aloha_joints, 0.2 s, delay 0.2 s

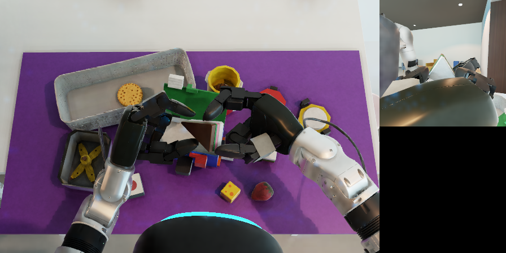R joints -28 -44 37 -5 60 12 14, 264 1 206, -39 86 34, 91 41 0, 44, tips -31 57 136, -32 108 128, -56 41 57. L joints -5 17 -18 12 0 -41 9, 276 36 188, 11 -99 10, 75 14 65, 35, tips 4 61 132, 5 104 135, 44 42 57. Camera 13 6 855, 37 4 -93, 8 -100 -1
[-0.088, 0.302, -0.307, 0.218, 0.005, -0.715, 0.152, 0.37, 0.004, 0.061, 0.132, 0.005, 0.104, 0.135, 0.044, 0.042, 0.057, -0.485, -0.764, 0.654, -0.079, 1.047, 0.216, 0.240, 0.46, -0.031, 0.057, 0.136, -0.032, 0.108, 0.128, -0.056, 0.041, 0.057]

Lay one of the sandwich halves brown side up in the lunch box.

[-0.088, 0.299, -0.311, 0.215, 0.017, -0.705, 0.156, 0.00, 0.001, 0.070, 0.130, 0.004, 0.096, 0.133, 0.044, 0.042, 0.057, -0.489, -0.762, 0.655, -0.069, 1.046, 0.214, 0.253, 0.00, -0.031, 0.057, 0.136, -0.032, 0.109, 0.128, -0.056, 0.041, 0.057]
